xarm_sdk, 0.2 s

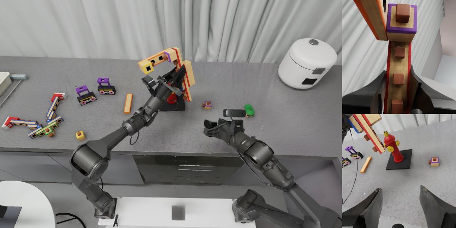R 238 -140 243, 77 40 -51, 25 -91 -33, 54. L 398 -11 347, 63 -58 52, -78 -49 39, 31. Camera -145 11 870, 55 1 -83, 3 -100 0
right.set_servo_cartesian([237.8, -139.8, 243.1, -146.8, -52.8, -12.0])
right.set_gripper_position(461)
left.set_servo_cartesian([397.7, -10.7, 347.2, 36.6, -49.7, 92.8])
left.set_gripper_position(266)

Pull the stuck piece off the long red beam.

right.set_servo_cartesian([237.0, -140.5, 244.6, -151.5, -57.6, -5.8])
right.set_gripper_position(474)
left.set_servo_cartesian([394.7, -22.7, 336.3, 45.0, -44.6, 82.3])
left.set_gripper_position(0)
